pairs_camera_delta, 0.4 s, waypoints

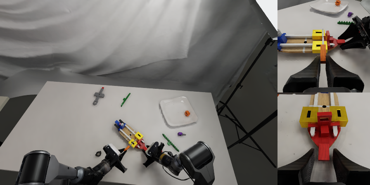R 44 343 880, -60 -5 80, 68 -56 48, 33. L -83 324 803, 58 -17 80, 72 57 -40, 10. Camera 919, 3 -64 -77

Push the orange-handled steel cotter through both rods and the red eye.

R: position x=+1 y=-2 z=+2 rotation rx=-0.4 ry=+0.1 rz=+0.4 grip=-29 | L: position x=+0 y=+0 z=+0 grip=-10
